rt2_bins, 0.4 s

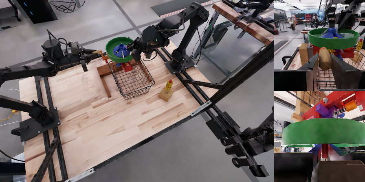R 58 -111 287, 62 61 -49, -70 71 0, 11. L 129 60 264, -4 -100 -9, -100 4 -2, 19. Camera -445 102 774, 44 -23 -87, -46 -89 1

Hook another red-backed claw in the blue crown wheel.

0 128 129 129 122 134 128 255 128 128 128 128 128 128 255
